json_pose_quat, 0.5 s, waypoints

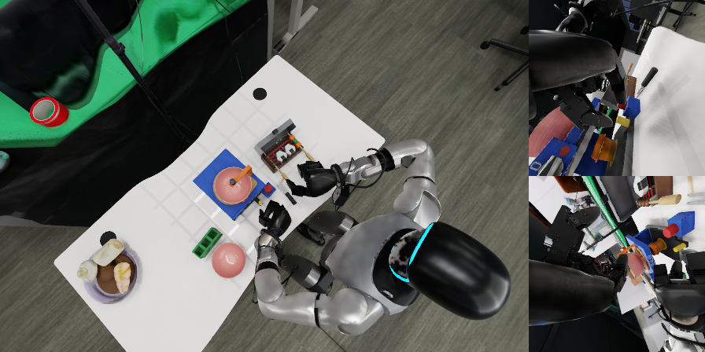R 282 -90 183, 76 -13 -63, 19 98 2, 73, tips -11 42 129, -5 128 127, -44 51 62. L 302 48 61, 78 -15 -60, 38 88 28, 32, tips -15 -66 127, -14 -108 125, -52 -48 59. Camera 248 129 950, 15 -19 -97, -80 -61 0
{"right": {"position": [0.282, -0.090, 0.183], "rotation": [0.427, 0.090, 0.899, -0.030], "gripper": 0.073, "thumb": [-0.011, 0.042, 0.129], "index": [-0.005, 0.128, 0.127], "middle": [-0.044, 0.051, 0.062]}, "left": {"position": [0.302, 0.048, 0.061], "rotation": [0.443, 0.242, 0.862, 0.040], "gripper": 0.032, "thumb": [-0.015, -0.066, 0.127], "index": [-0.014, -0.108, 0.125], "middle": [-0.052, -0.048, 0.059]}}

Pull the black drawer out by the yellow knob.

{"right": {"position": [0.287, -0.094, 0.192], "rotation": [0.440, 0.101, 0.892, -0.030], "gripper": 0.080, "thumb": [-0.011, 0.043, 0.129]}, "left": {"position": [0.308, 0.046, 0.065], "rotation": [0.435, 0.213, 0.875, 0.004], "gripper": 0.038, "index": [-0.014, -0.107, 0.125]}}
